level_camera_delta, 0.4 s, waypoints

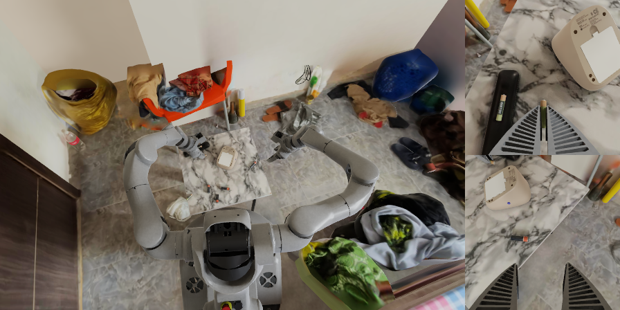R 213 1293 714, -32 92 22, 55 -1 84, 74. L -185 1382 761, 29 94 18, 56 -1 -83, 7. Camera 1408, -1 87 48, 100 1 0

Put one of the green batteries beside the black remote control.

R500500500500500500501 L499506500501500501519
